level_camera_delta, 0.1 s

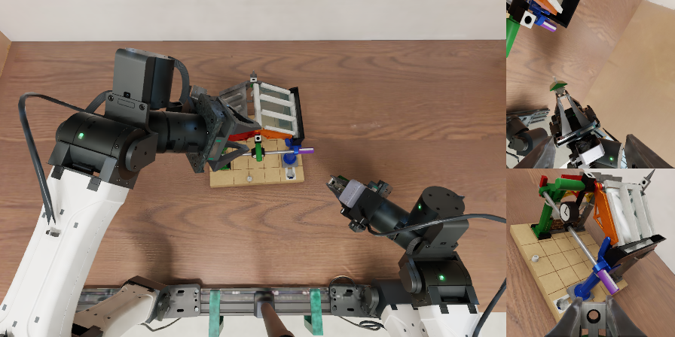R 163 569 168, -68 32 66, 51 -43 74, 14. L -7 448 212, 81 55 22, 39 -77 51, 45. Camera 784, 0 94 33, 100 0 0

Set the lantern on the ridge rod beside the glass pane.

R478481504507495501486 L497502485489497494501
